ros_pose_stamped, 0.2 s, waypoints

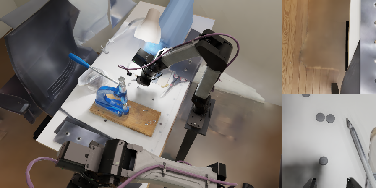R 328 -263 67, 42 -12 -90, 9 -98 17, 24. L 270 278 323, 49 2 -87, 3 -100 0, 90. Camera 53 369 977, 22 -51 -83, -92 -39 0
right_pose: {position: {x: 0.3279, y: -0.2625, z: 0.0675}, orientation: {x: 0.973, y: 0.060, z: 0.209, w: 0.072}}
right_gripper: {position: 0.0236}
left_pose: {position: {x: 0.2698, y: 0.2776, z: 0.3231}, orientation: {x: -0.968, y: -0.013, z: -0.252, w: 0.005}}
left_gripper: {position: 0.0896}

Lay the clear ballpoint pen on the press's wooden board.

right_pose: {position: {x: 0.3341, y: -0.3031, z: 0.0551}, orientation: {x: 0.970, y: 0.074, z: 0.211, w: 0.094}}
right_gripper: {position: 0.0320}
left_pose: {position: {x: 0.2697, y: 0.2775, z: 0.3231}, orientation: {x: -0.968, y: -0.013, z: -0.252, w: 0.005}}
